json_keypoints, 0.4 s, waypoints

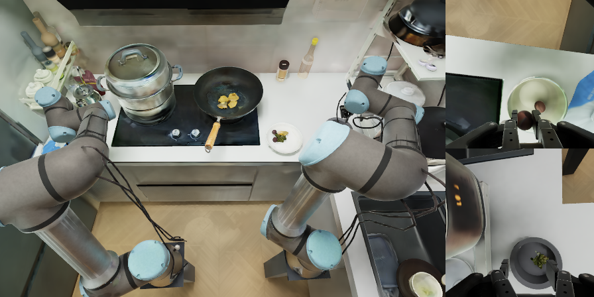R 521 -553 191, 0 -22 -98, 8 97 -22, 55. L 576 626 117, 21 0 -98, -8 100 -2, 23. Camera -97 48 1067, 50 -2 -87, -5 -100 0
{"right": {"points": [521.0, -527.1, 308.4, 517.8, -590.1, 199.5, 523.5, -516.7, 183.0]}, "left": {"points": [551.5, 626.3, 234.1, 574.6, 647.7, 116.3, 578.0, 604.5, 117.1]}}

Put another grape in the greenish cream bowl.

{"right": {"points": [521.0, -527.1, 308.2, 517.8, -590.2, 199.4, 523.5, -516.5, 182.8]}, "left": {"points": [543.0, 650.4, 214.6, 566.3, 671.6, 96.8, 569.7, 628.4, 97.6]}}
